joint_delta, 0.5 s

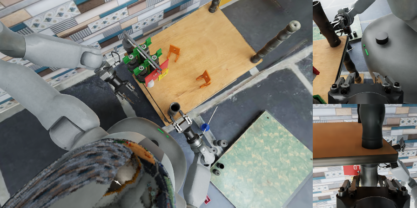R joints -72 69 12 93 -144 -26 68, 295 47 421, 17 92 34, -98 18 1, 42. L joints 55 20 23 -120 -25 -34 29, 213 231 385, 3 -75 -66, -95 17 -24, 39. Camera 128 8 1257, 16 14 -98, 67 -75 0

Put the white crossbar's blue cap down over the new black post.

R500500500501500500500529 L500500500500500500500502
